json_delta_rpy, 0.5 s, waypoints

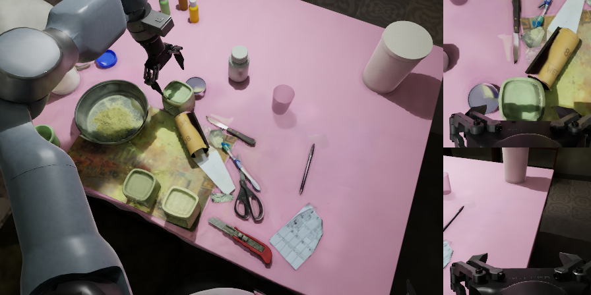R 305 -327 176, 79 22 -58, 28 -96 2, 103. L 555 438 131, -3 -27 -96, -99 14 -1, 102. Camera 91 72 971, 36 17 -92, 41 -91 0

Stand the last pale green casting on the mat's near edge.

{"left": {"position": {"x": -3.3, "y": -15.4, "z": -57.9}, "rotation": {"roll": -0.1, "pitch": 0.5, "yaw": -1.5}, "grip": 0.96}}
